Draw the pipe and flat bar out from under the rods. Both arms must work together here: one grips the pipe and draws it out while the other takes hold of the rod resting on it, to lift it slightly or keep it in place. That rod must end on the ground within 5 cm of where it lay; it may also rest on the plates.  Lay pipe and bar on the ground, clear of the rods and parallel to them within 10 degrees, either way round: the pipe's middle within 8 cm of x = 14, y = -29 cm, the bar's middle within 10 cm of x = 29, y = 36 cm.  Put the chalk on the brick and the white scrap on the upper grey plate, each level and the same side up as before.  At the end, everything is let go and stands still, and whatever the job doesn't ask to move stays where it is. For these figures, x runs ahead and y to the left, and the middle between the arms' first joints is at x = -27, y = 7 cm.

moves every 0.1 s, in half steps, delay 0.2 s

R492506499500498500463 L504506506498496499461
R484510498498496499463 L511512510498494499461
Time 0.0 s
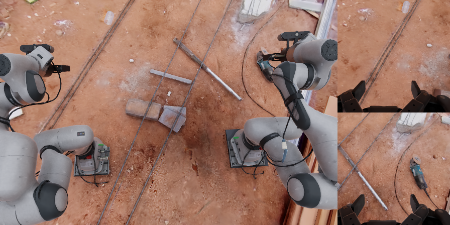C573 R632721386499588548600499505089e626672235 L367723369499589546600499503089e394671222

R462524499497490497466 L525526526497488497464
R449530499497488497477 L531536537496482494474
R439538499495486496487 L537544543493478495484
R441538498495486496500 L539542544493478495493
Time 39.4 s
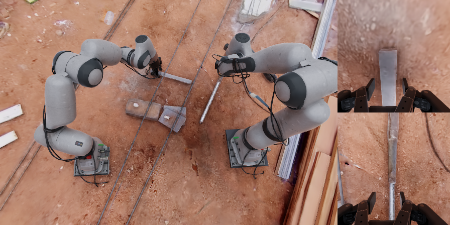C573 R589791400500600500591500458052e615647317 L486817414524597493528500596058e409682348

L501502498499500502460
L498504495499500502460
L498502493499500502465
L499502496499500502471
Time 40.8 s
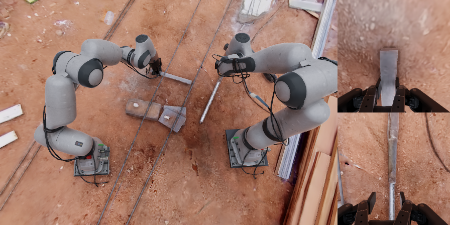C573 R589791400500600500591500458052e615647317 L486817415523597493527500596029e410681347

L466472507502520507490
L461482509501530503490
L453494513500536500490
L455492513500536500490
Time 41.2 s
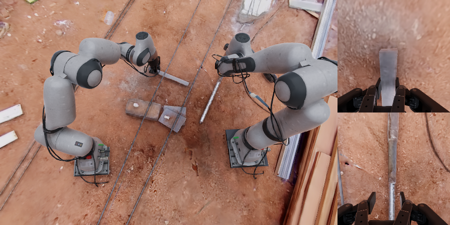C573 R589791400500600500591500458052e615647317 L480813416518598492540500592029e408679346

L459492513498538499490
L460494515501538498490
L460496522501538498490
L461496524500538500490
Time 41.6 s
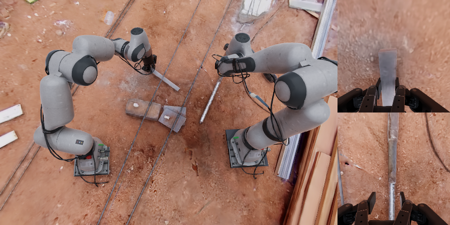C573 R589791400500600500591500458052e615647317 L471812419515598488564500577029e403680348

L464494523498538499490
L463494525500538500490
L460494524500540500490
L460494524500540500490
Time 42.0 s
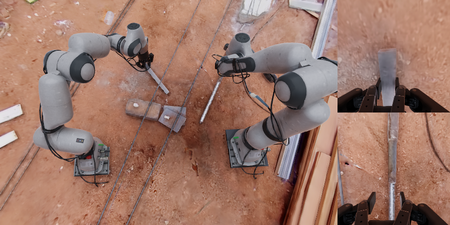C573 R589791400500600500591500458052e615647317 L463812424511598484583500556029e400682351

L463494525498538499490
L463496527500538500490
L461496526500538500490
L461494524501538498490
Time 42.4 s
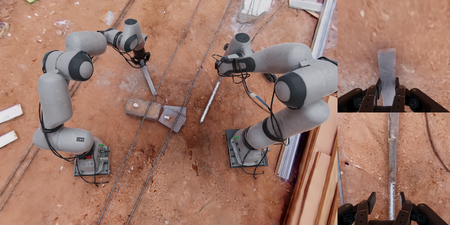C573 R589791400500600500591500458052e615647317 L454813429506598482595500530029e397685353

L460494524500538500490
L461494526500538500490
L463494525500538500490
L463494525500538500490
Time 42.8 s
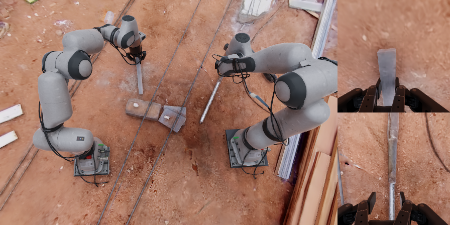C573 R589791400500600500591500458052e615647317 L446813434500598482600500503029e395688355

L457494525500538500490
L463494525500536500490
L477494515500522500490
L481496512500518500490
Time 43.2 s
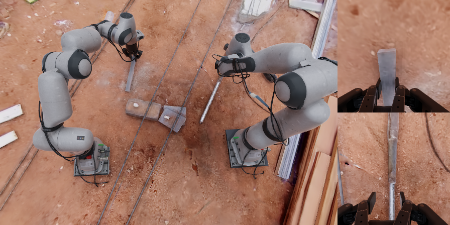C573 R589791400500600500591500458052e615647317 L438813439496598483597500475029e393690356

L481498510500520500490
L477498515500518500490
L486498510500512500490
L492500505500508500490
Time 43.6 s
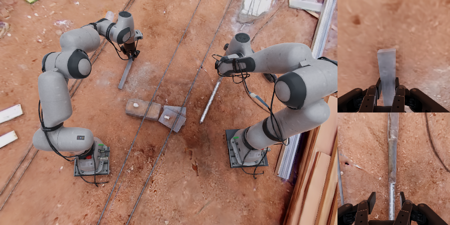C573 R589791400500600500591500458052e615647317 L434813442493598483593500464029e392691357

L492502505
L489506507500504500490
L488506509
L491504507
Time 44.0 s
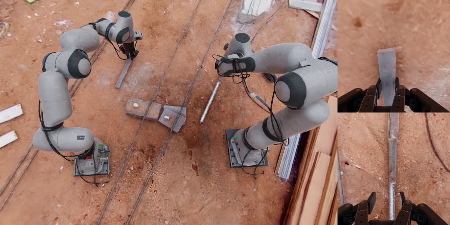C573 R589791400500600500591500458052e615647317 L432814442493598483592500460029e392693357

L494502506
L496500505
L497498503
L497496503
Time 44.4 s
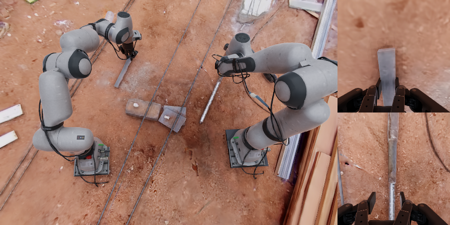C573 R589791400500600500591500458052e615647317 L431816443493598483592500460029e391694358

L497496503
L497496503
L499496504
L499496502
hold
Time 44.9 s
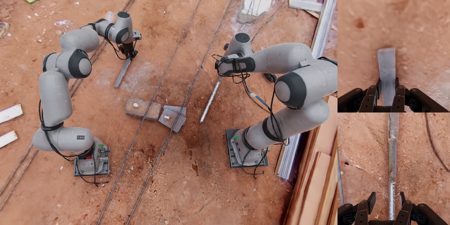C573 R589791400500600500591500458052e615647317 L431816443492598484592500460029e391694358

hold
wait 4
L501498498500502500529
L501498498500502500529
L498498499500500500529
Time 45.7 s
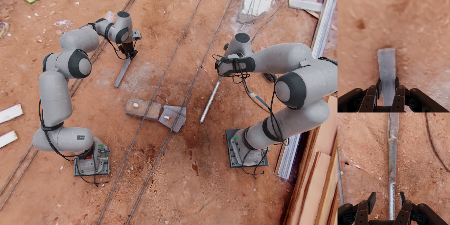C573 R589791400500600500591500458052e615647317 L431815444492598484591500459029e391694358

L500502500500500500521
L501492498500500500512
L504476501
L500436500
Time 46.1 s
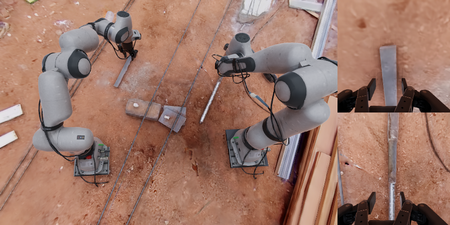C573 R589791400500600500591500458052e615647317 L431814443492598484591500459058e391692357

L499408497
L499396497
L499402497
L501436498
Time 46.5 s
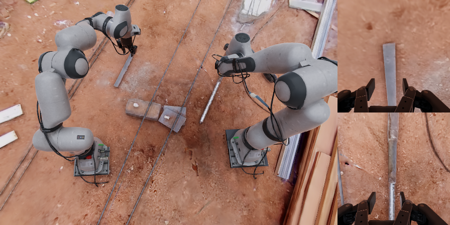C573 R589791400500600500591500458052e615647317 L431798444492598484591501459058e391686354

L501456498
L501486498
hold
hold
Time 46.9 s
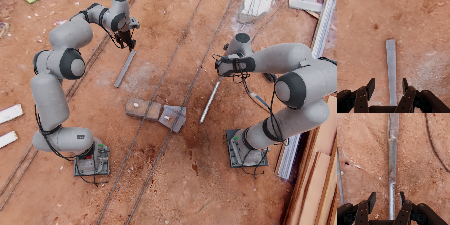C573 R589791400500600500591500458052e615647317 L431788444492598484591501459058e391681351

hold
hold
hold
hold
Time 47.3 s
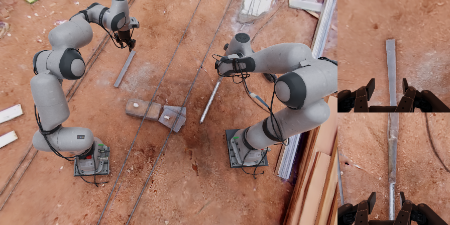C573 R589791400500600500591500458052e615647317 L431788443492598484591501459058e391681351

hold
hold
hold
hold
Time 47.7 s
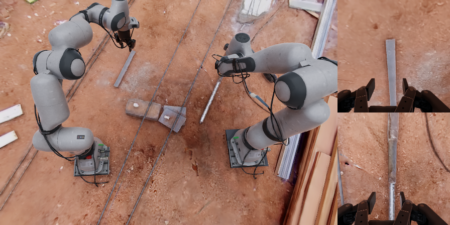C573 R589791400500600500591500458052e615647317 L431788443492598484591501459058e391681351

hold
hold
hold
hold
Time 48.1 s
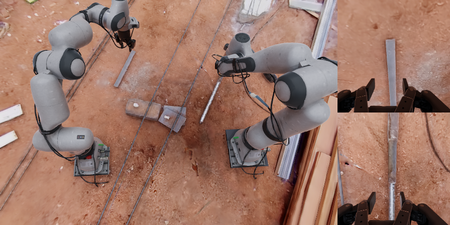C573 R589791400500600500591500458052e615647317 L431788443492598484591501459058e391681351

done
